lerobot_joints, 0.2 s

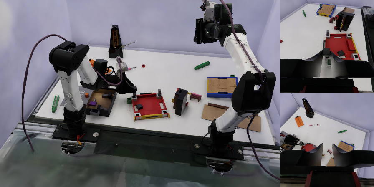R joints 15 66 79 -36 -9 -4, 329 -191 346, 84 39 -37, 43 -90 1, 34. L joints -14 91 21 49 58 18, 274 96 78, 29 -94 -20, -96 -29 -1, 25. Camera -714 -79 863, 77 11 -63, 14 -99 0
{"right_j1.pos": 15.2, "right_j2.pos": 65.7, "right_j3.pos": 78.9, "right_j4.pos": -35.5, "right_j5.pos": -9.5, "right_j6.pos": -4.3, "right_grip.pos": 38, "left_j1.pos": -14.0, "left_j2.pos": 90.6, "left_j3.pos": 21.0, "left_j4.pos": 49.3, "left_j5.pos": 57.6, "left_j6.pos": 17.6, "left_grip.pos": 28}

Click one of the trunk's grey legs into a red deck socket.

{"right_j1.pos": 15.2, "right_j2.pos": 65.7, "right_j3.pos": 78.9, "right_j4.pos": -35.5, "right_j5.pos": -9.5, "right_j6.pos": -4.3, "right_grip.pos": 38, "left_j1.pos": -14.0, "left_j2.pos": 90.1, "left_j3.pos": 20.1, "left_j4.pos": 49.6, "left_j5.pos": 57.6, "left_j6.pos": 16.7, "left_grip.pos": 11}
